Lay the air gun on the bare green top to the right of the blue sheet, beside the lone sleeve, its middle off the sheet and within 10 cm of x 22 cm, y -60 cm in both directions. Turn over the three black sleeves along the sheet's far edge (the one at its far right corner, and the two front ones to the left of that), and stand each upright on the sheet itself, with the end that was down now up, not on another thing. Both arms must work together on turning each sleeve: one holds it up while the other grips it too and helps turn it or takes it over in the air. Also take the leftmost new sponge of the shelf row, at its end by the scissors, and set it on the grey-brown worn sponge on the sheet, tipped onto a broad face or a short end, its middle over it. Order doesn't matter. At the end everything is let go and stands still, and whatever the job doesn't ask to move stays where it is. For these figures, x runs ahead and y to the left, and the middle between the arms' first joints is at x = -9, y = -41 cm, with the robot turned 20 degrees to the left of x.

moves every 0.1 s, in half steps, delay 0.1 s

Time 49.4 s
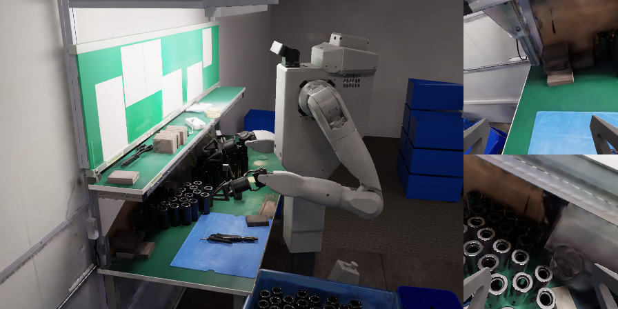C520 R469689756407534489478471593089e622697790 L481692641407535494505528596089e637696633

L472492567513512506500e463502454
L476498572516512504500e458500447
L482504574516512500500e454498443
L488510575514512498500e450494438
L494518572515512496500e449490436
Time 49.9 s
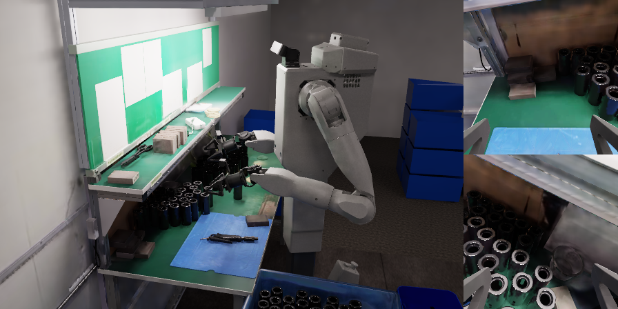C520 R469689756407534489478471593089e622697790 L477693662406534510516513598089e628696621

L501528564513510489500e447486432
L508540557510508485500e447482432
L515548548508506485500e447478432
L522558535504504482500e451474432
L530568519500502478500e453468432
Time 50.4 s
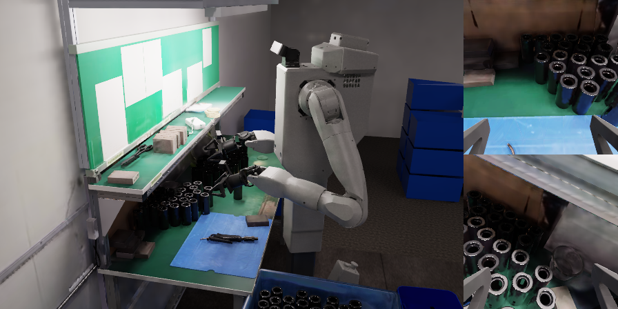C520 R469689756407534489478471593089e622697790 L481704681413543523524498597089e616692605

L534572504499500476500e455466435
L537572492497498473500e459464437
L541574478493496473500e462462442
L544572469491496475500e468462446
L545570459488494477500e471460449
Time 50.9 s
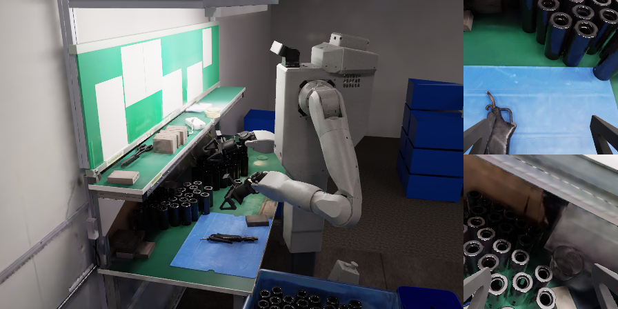C520 R469689756407534489478471593089e622697790 L493724683427564522523493597089e606684590

L543564454488492479500e475462455
L539554454488492481500e478466461
L531544455490494483500e483472470
L525534458491494487500e487476476
L520524466491494491500e492482483
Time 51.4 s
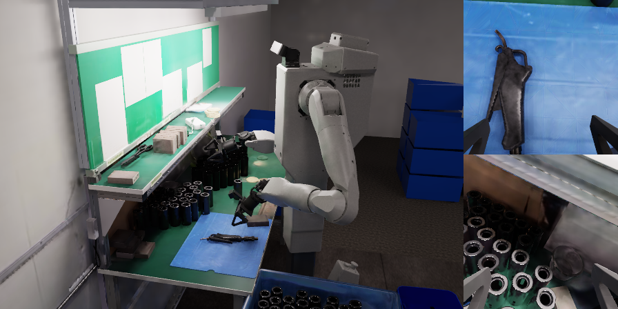C520 R469689756407534489478471593089e622697790 L506740672440579512517498599089e601675581

L510514481495496493500e493490491
L499502492e496498498
L494498495
hold
hold
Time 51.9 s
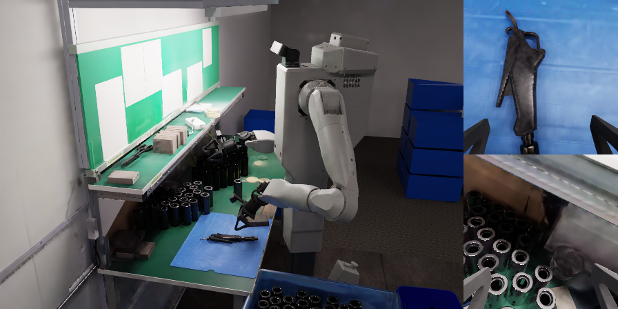C520 R469689756407534489478471593089e622697790 L508742670443581509516500599089e600673578

hold
hold
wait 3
L491518489500500502492
L484538478500500500492
L485552476500500500485
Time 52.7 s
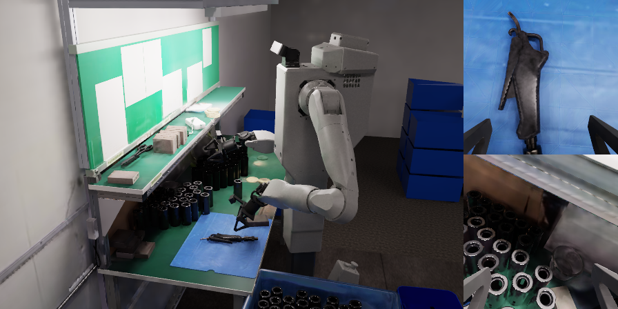C520 R469689756407534489478471593089e622697790 L507744668442581509515500599083e600673579

L488554483500498500485
L495548491500500500485e514520520
L500542502500500500489e515522524
L507534507500500498494
L513530511
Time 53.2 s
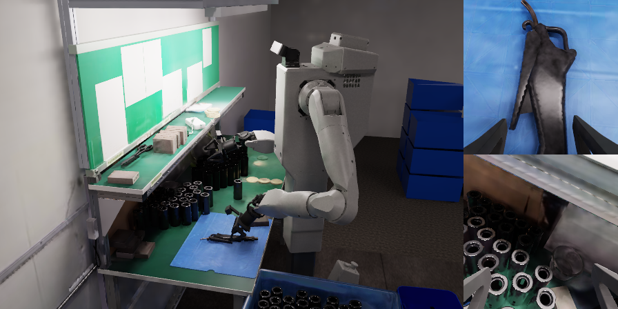C520 R469689756407534489478471593089e622697790 L503755664441580507514502599057e601676581

L503514506502502500485
L500506502502500500492
L502502502500500500485
L504502502500500500485
L502500502500500500485
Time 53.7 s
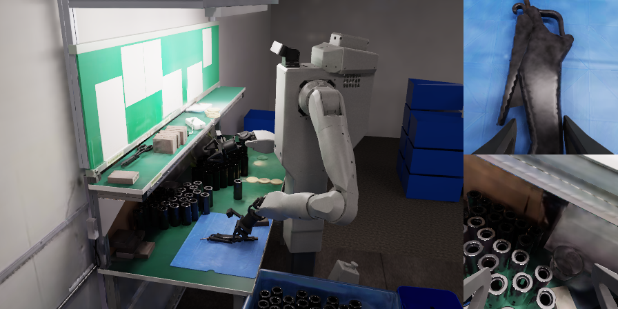C520 R469689756407534489478471593089e622697790 L504758665442581508515500599036e601677582

L502500500500500500485
L502502500500500500492
L502500500500500500492
L502476502500500500492
L502450502
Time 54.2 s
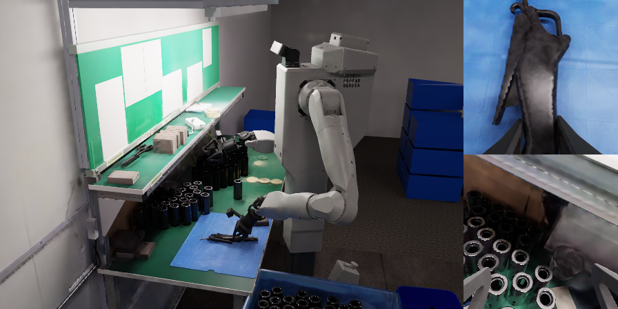C520 R469689756407534489478471593089e622697790 L504758665442581508515500599030e602677582

L500420514
L497404524e516498500
L494434519e513506506
L498476514
L511506511
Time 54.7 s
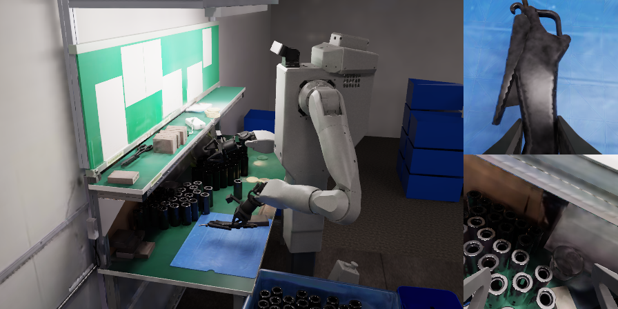C520 R469689756407534489478471593089e622697790 L504742667441581507514502599030e603675581

L504500504
L496494504
L492492503
L494492503
L496494504
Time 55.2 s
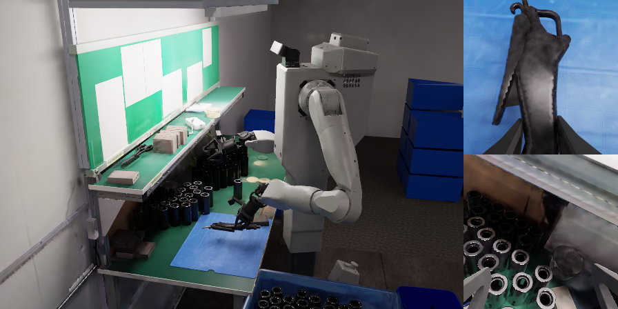C520 R469689756407534489478471593089e622697790 L506744667443582508515501599030e604676581

hold
hold
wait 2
L504482523500512500490
L509462547500524500490
L504466539502518500490
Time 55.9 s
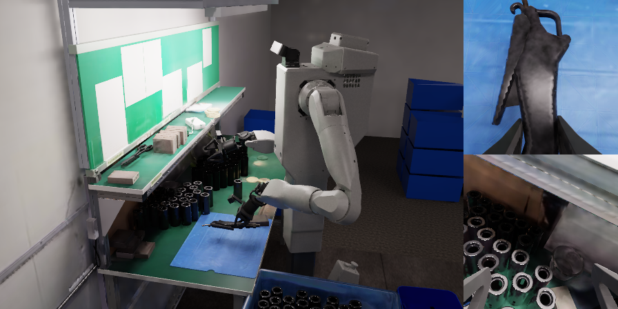C520 R469689756407534489478471593089e622697790 L507741671443582511520501598030e603676581

L504468537502520502490
L509466545498526500490e491506505
L511466547500524500490e491508507
L512472556502526500490
L517480564500534500490
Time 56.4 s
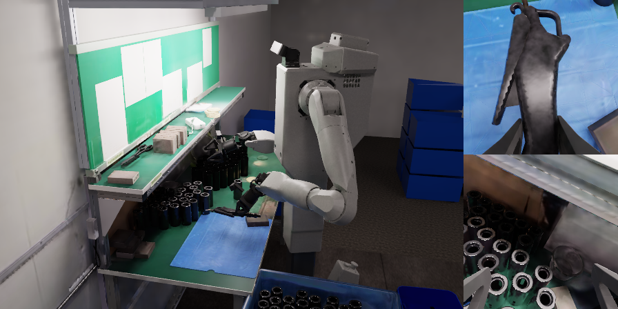C520 R469689756407534489478471593089e622697790 L509733682447582523540500592030e599676582

L509484543500524500490
L505486545502522502490
L512494556500530502490
L511498545500522500490e446492496
L507496547500522500490e436490497
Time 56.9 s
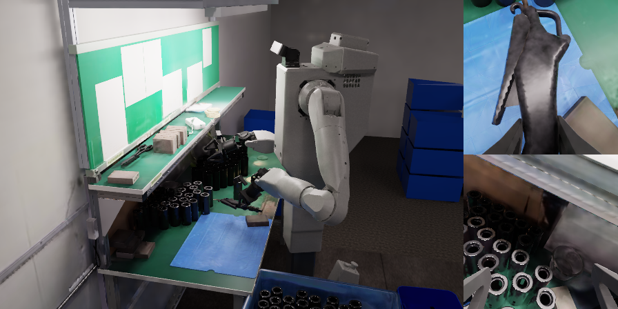C520 R469689756407534489478471593089e622697790 L514731696455582536563499578030e592677582

L502494553500530504490
L492492535500522504490
L501494542500520502490
L516500558500528500490e428494512
L518502552500526498490e427488508
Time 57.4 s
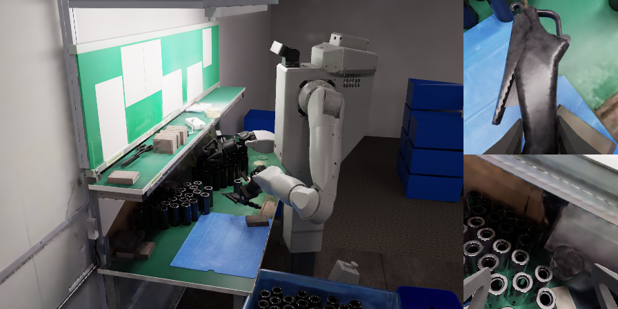C520 R469689756407534489478471593089e622697790 L517731707463582544577501563030e579677584

L508494557502524502490e422490516
L499490564501526506490
L505490567502526504490
L515492568502524500490
L519498568500524500490e423498540
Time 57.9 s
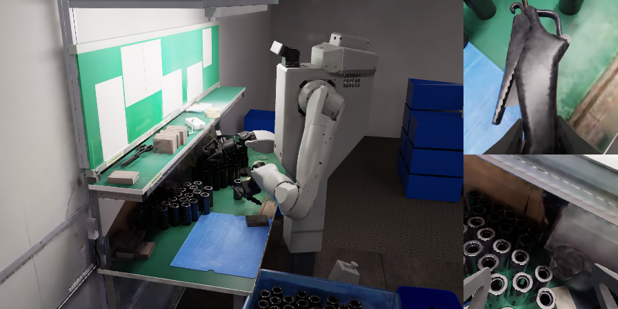C520 R469689756407534489478471593089e622697790 L522730722475581552590500544030e563677589

Re503502488 L520500573500524500490e416496547
Re503502488 L506494551502516502490e438494533
L500488554502516504490
L514496560500520502490
L526504571500524498490
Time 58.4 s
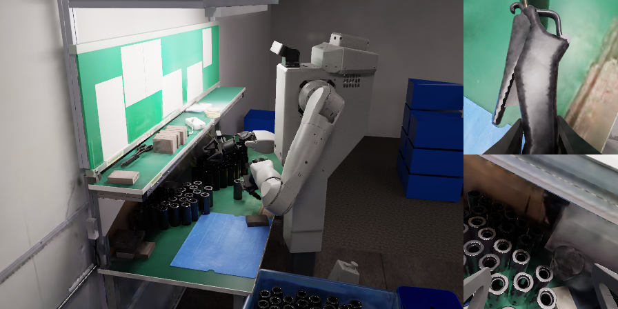C520 R469689756407534489478470593089e622697789 L526730736484582556596501527030e549677598

L516496554502516498490
L511504549502514500490
L514520554500518502490
L521530565500522500490
L515508550502514500490
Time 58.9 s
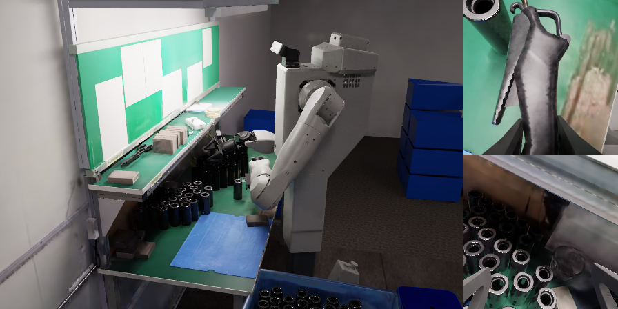C520 R469689756407534489478471593089e622697789 L532734749495582557599500510030e540678610

L506520537502508500490
L503550530502508500490
L509570529498508500490
L511568527e523532533
L509562529502504498490e537540530
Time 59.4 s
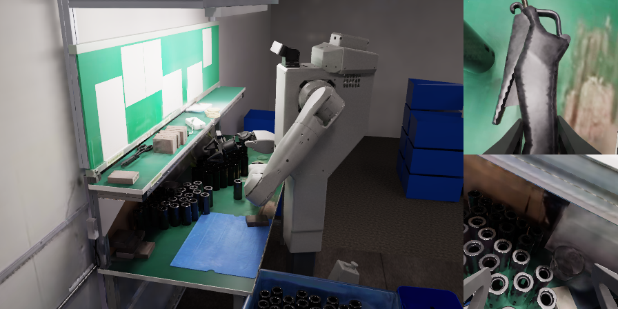C520 R469689756407534489478471593089e622697789 L533744757499582557600501501030e535680619

L510552517
L522554504
L511550507502502498490
L501540508e541530511
L500532504e549532507
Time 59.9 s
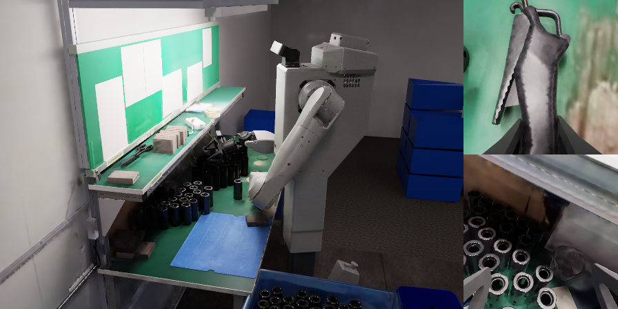C520 R469689756407534489478471593089e622697789 L535757760501582558600500498030e540685624

L510520501500498496518
L527520495499500494518
L516508498498500496513
L506506497
L506506497
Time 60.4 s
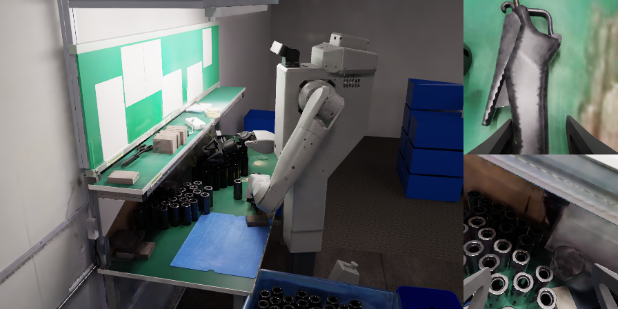C520 R469689756407534489478471593089e622697789 L534759761500581558600501498046e545689624

L506506497
L506506499
L505476494
L505444492
L504450498
Re501502488 L496450496e512500485
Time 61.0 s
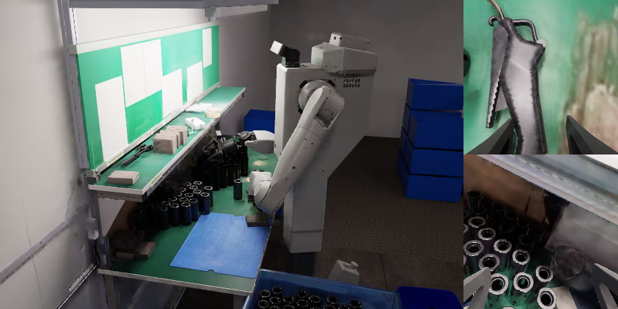C520 R469689756407534489478471593089e622697789 L536753761501581558600500498046e545688623

Re503502488 L489442489e510498483
L493426489
R512508497497496492500 L502430482502496498500
R525514493496492481500 L491430475504492498500
R531516493496492477500 L481436470504490498500
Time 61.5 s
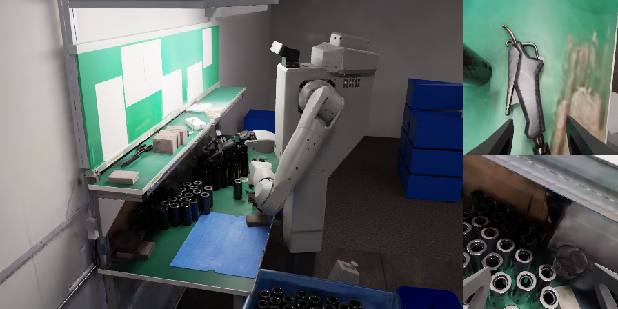C520 R470690755408537486475473593089e623697788 L535736759501581559600499500046e547687619

R533516494496492477500 L481450456506484497505
R535518494494492477500 L478460445511478495505e529482435
R533516496496492479500 L480474441511478493500e523476434
R533520494496492477500 L477484437509478493500
R537524490495490473500 L459480433510472497500
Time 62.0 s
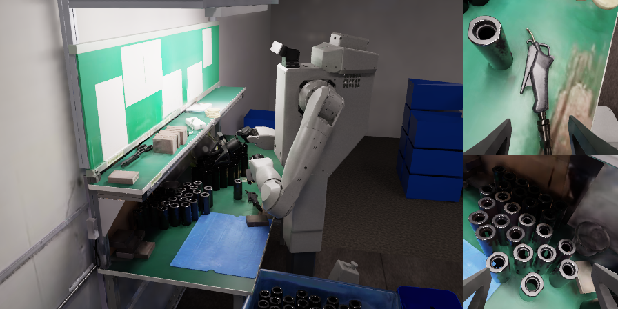C520 R479694753419554478464484592089e624695792 L531725748495576565599493515050e553684606

R529518493496492479500 L472486447510478497500
R523528488496498481500 L490498445509480491507e528472443
R528550481495502473500 L480490441513476491507e529466439
R518534482496502479500e430444681 L474486459508484499505
R515532490500500480500e427448667 L474494465502488502500
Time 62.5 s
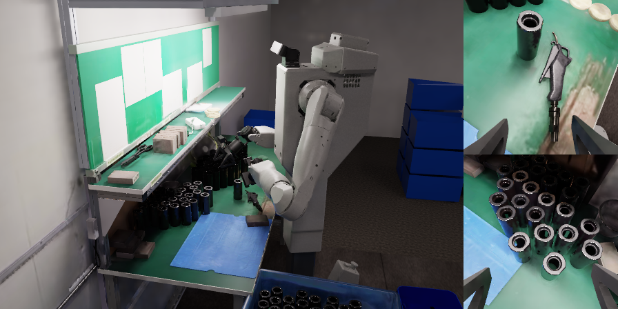C520 R485700749428563472460496592089e622694798 L524721736485569571593485534056e562679593

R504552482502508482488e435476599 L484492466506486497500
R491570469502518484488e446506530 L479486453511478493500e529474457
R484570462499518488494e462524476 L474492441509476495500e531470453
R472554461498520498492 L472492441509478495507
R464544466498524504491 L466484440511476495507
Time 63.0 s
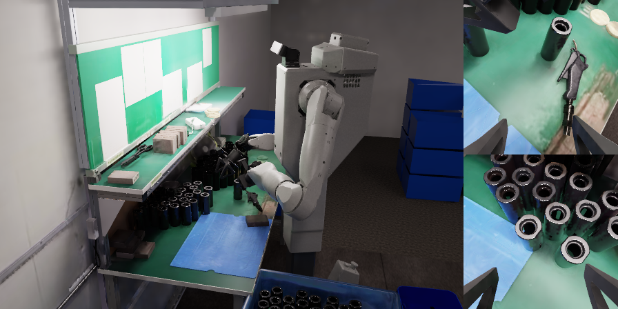C520 R484713744433571480470499595075e613693808 L518718726476564573586479547058e568674584

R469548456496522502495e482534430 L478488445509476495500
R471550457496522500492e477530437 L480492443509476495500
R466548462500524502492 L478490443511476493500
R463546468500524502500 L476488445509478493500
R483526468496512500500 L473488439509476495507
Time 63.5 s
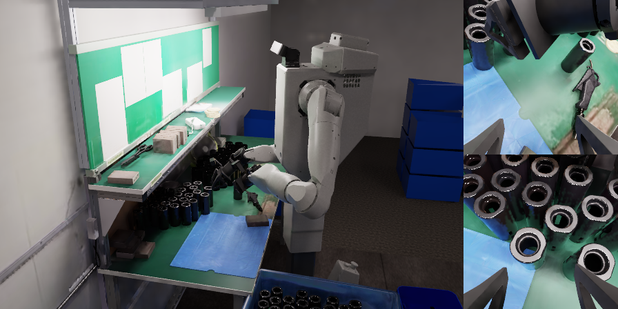C520 R476725736429570495491498600059e610700792 L511713713464559573573470561063e577668576

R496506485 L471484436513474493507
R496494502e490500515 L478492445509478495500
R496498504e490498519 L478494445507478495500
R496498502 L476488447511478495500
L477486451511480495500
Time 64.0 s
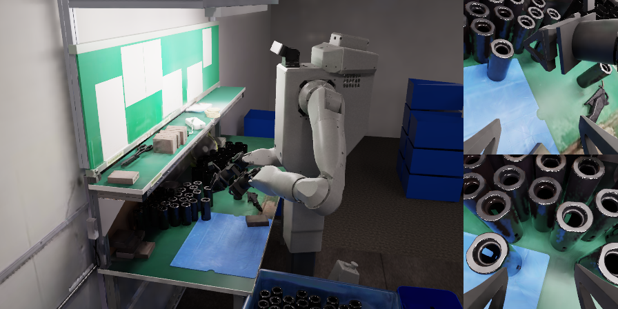C520 R475728733429570496494499600059e608702787 L504710700453554570558459571069e584661569

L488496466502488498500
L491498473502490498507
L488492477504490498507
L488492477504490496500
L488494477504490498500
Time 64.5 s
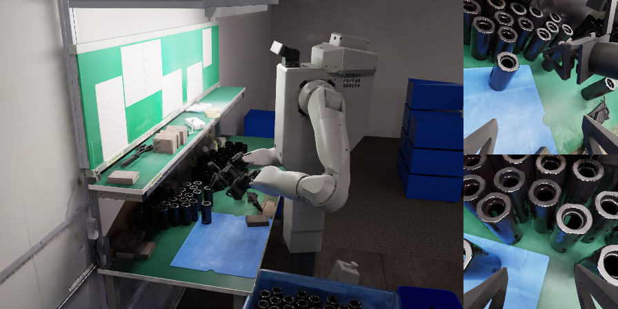C520 R475728733429570496494499600059e608702787 L501708692447552567549454574075e587657566

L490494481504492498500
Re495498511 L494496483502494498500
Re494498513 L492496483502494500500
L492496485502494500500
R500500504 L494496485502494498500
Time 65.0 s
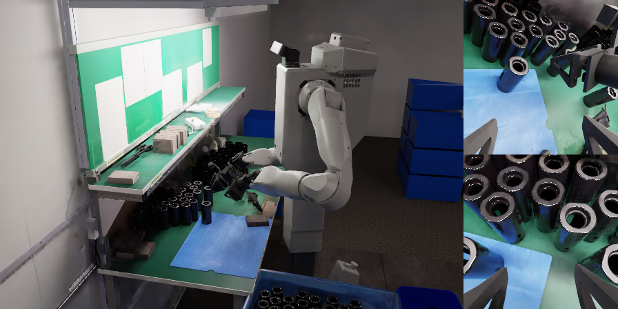C520 R475728732429570496494500600059e607702788 L499706688443550565543451576075e589654565

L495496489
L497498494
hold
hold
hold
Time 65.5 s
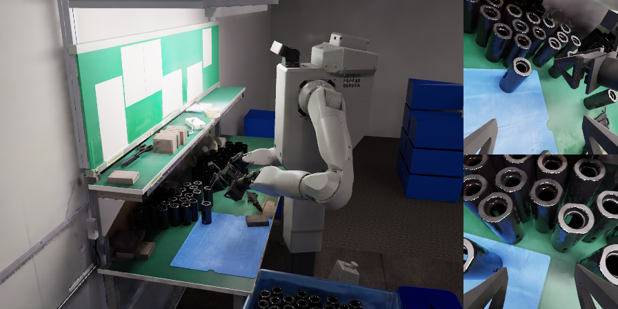C520 R475728732429570496494500600059e607702788 L498706687443550565542450576075e589654564

hold
R504500478500496500500
R507500456500492500500
R511498435500488500500
R509498437500490500500
R506498444498490500500
R504500468
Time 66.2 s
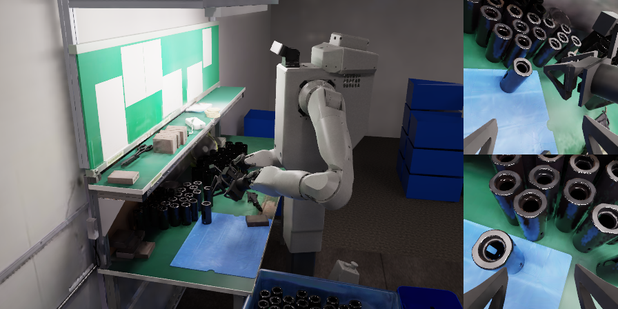C520 R477727721429570491487500599059e605702787 L498706687442550565542450576075e589654564

R503500476
R503502472500496500500
R504500466500494500500
R503498470
R502498480500496500500
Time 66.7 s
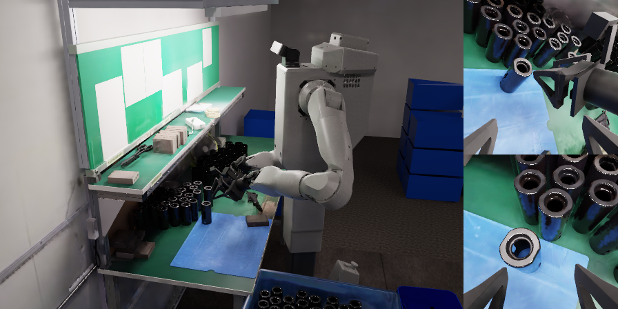C520 R478728715429569488483500599059e604703785 L498706687442550564542450576075e589654564

R504500480
R504502482
R502500482500496498500
R502498480
R502498486
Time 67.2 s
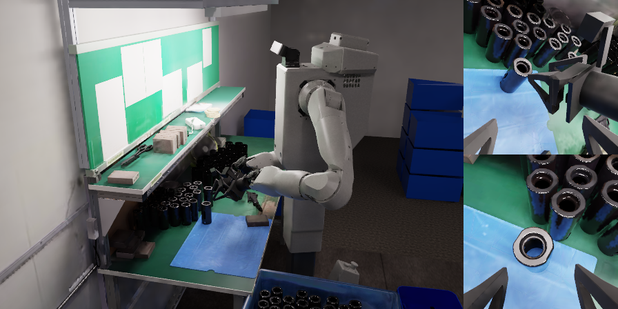C520 R479728711430570487481499598059e603704783 L498706687442550564542450576075e589654564

R501500490
R501502494
R500500496
hold
R500498496
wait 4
R488520497
R479538494
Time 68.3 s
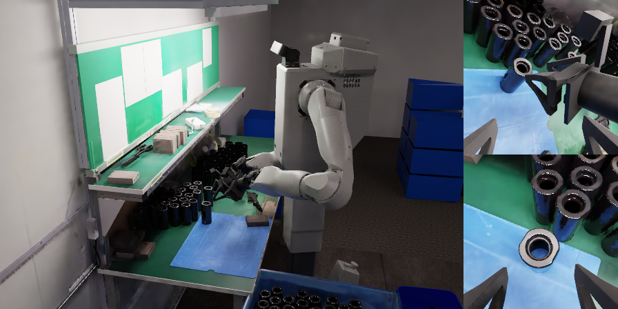C520 R479728710430570486480500598059e602704782 L498706687442550564542450576075e589654564

R471548493
R471546493
R475540493 L498500498510498501500
R478534496 L496502498520496502500
R484524496 L499508494522494500500
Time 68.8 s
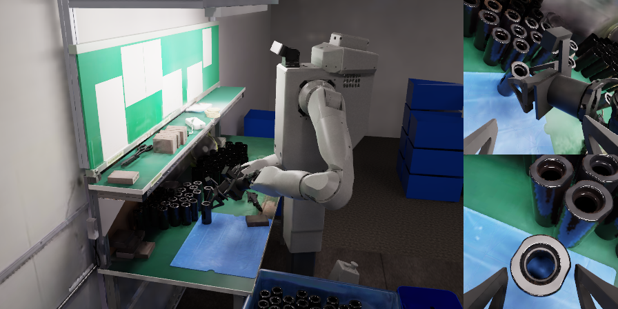C520 R473739708430570486480499598059e597705781 L497705687441546567542447574075e590654564

R488518497 L499514490520494498500
R494508497498500500495 L501510492522494498500
R498504498498500500495 L499508492524494499500
R502472498498500502490 L501510492524496499500
R504440498498500502490 L501510494522496498500
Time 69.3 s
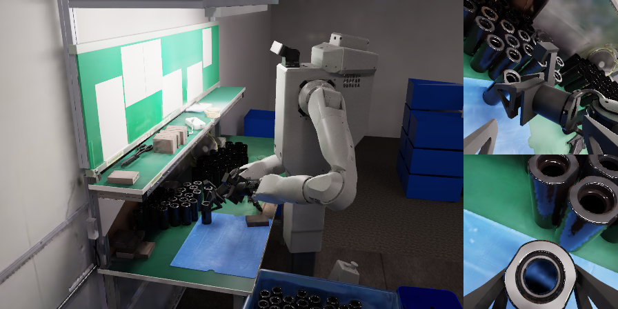C520 R471741708430570486480499598053e595705781 L497705686438531572538432563075e593654564

R513424495492500501490 L499508494520494500500
R519424494484500500490 L498506496518494500500
R523440496484498500495 L500508498514496500500
R521454496476496499495e515494528 L500506498518498500500
R513454495466496500495e510492539 L498504496522496500500
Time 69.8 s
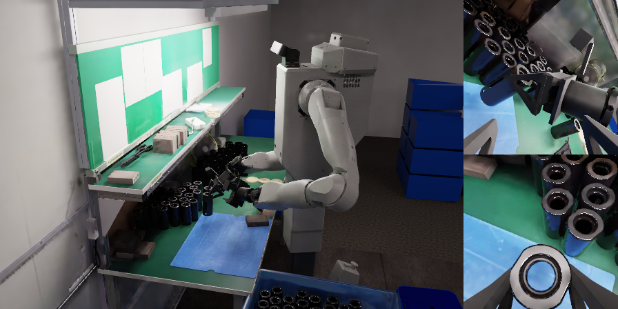C520 R474724705430568477479510597046e598705781 L496706684435519573537423552075e595656565

R503456506466496502505 L496508496524494499500
R501462510466498502500 L498510498524494499500
R506472503464496500500 L500508498524494499500
R508478501464496500500e516488534 L500508496524496501500
R506482503466496500500e516488534 L498508496524496501500
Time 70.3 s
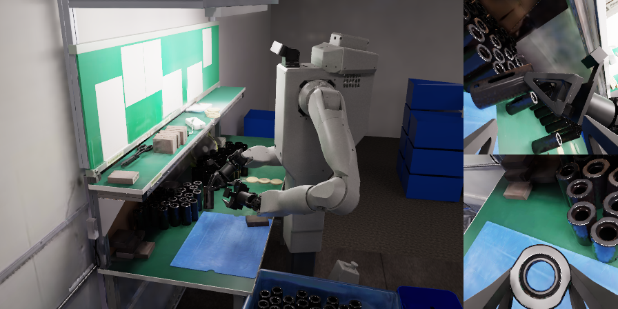C520 R475714703431556454475542587046e602703787 L495706682431502573535413536075e597660568

R503484506466496502500 L496510496522494498500
R501486506464496502500 L498506496524494499500
R506492503464496500500 L500506498524494501500
R505496507466496498500 L498508496524494501500
R504494504466496500500 L498508498524496501500
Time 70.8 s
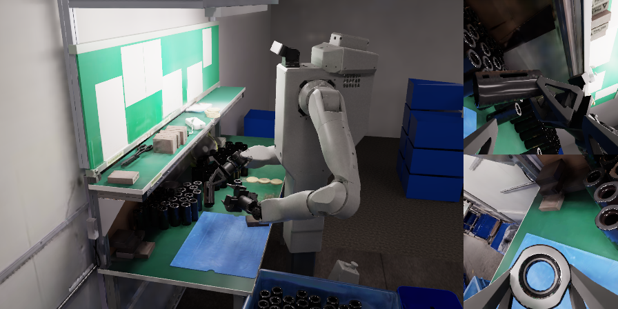C520 R476709703433536435470568567046e606701792 L494707681428487568534408519075e599665572

R502494504466496500500 L498508498524496501500
R502496504466496500500 L498508498524494499500
R502496504464498500500e518500486 L500506504514498498500
R502496504464498500500e516502480 L499504510
R502496500462498498500 L493498511
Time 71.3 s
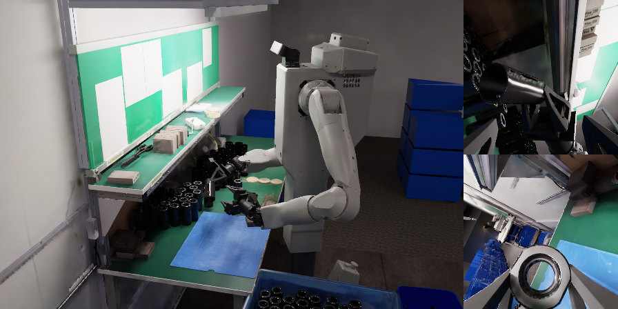C520 R476706703437512424467585541046e609700791 L494708680425476562534406504075e601671577

R502494500462496498500 L491498511
R500494504466498500500 L489498511
R497494506468498500500 L489496513
R498496504478500500500 L491498511
R498498504480500500500 L491498509
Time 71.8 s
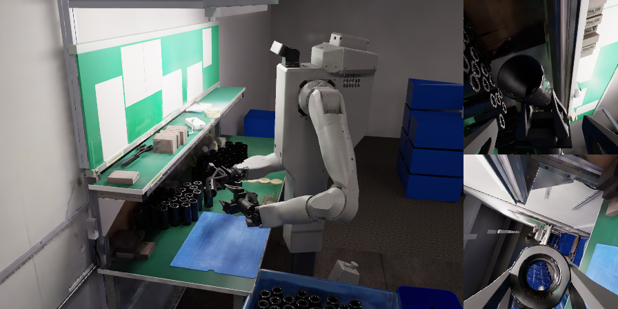C520 R477704702440489421467594512046e610701787 L492707682425476562534406504075e600672578

R500492502476498501500 L489498511
R500494502474498501500 L489496511
R498500504486500500500 L493496509
R498498502 L498500504
R498496502
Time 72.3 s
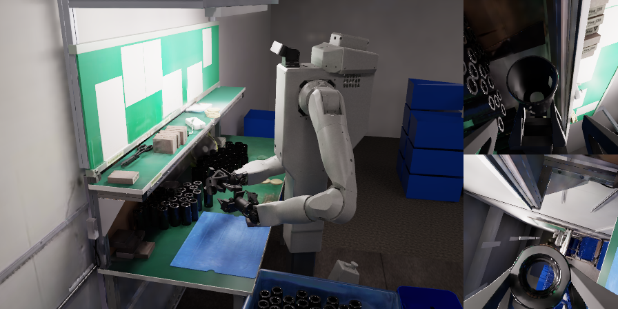C520 R478704703441476423467594497046e610702784 L490706683425476562534406504075e599674579

R498496502
R498496502
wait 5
L476494515500500500495
L453490527500500500495
L442482534500498502492
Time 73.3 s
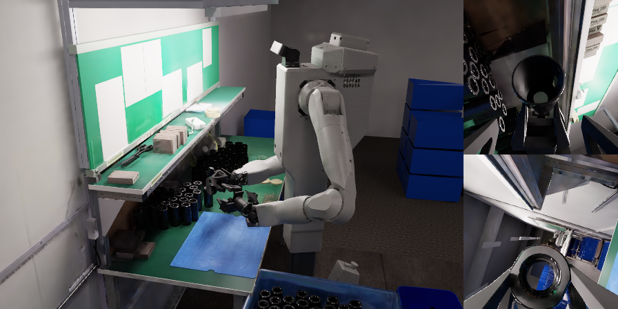C520 R477704703441476423467594496046e610702784 L487707685425477562533406504072e597675580

L444480532
L457488523
L468492517
L485496506502500500495
L496498502500500500495
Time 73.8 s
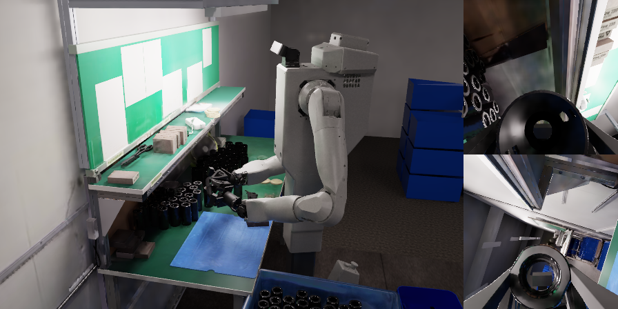C520 R477704703441476423467594496046e610702784 L477704691425476562534406504064e590680586

L500502498500500500490
L500500498500500500490
L500502500500500498490
L500502498500500498490
L502500500500500500490
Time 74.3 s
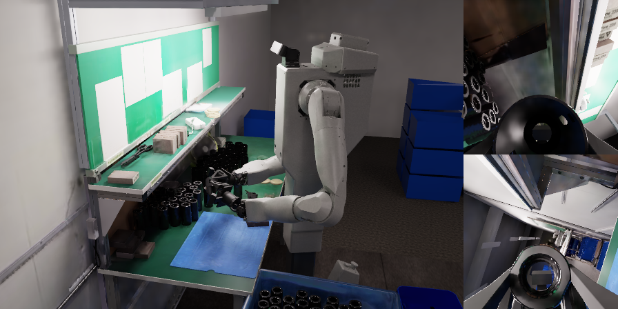C520 R477704703440476423467594497046e610702784 L476704692425475562534406504048e590681586

L500502500500500500490
L500500500500500500495
L500500500500500500495
R502500500500498500519 L500500500500500500495
R502500500500500500519 L500500500500500500505
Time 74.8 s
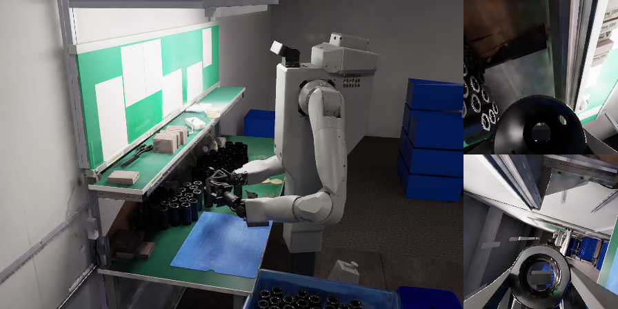C520 R477704703440476423467594496049e610702784 L476704692425475562534406504046e590681586

R500502502502500500512
R500506500
R500506500
R500504500
hold
R515510524 L501502474496500500500
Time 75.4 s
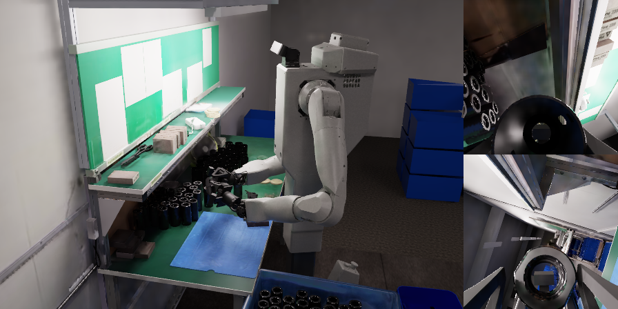C520 R477703703441475423466594496063e610702784 L476704692425475562534406504046e590680586

R531516550 L502506446492500499500
R527514547 L502506448492500499500
R518526534516500498500 L497514453480498498500
R509526527530502499500 L496522459468500496500
R496516520536502502500 L495524457462500496500
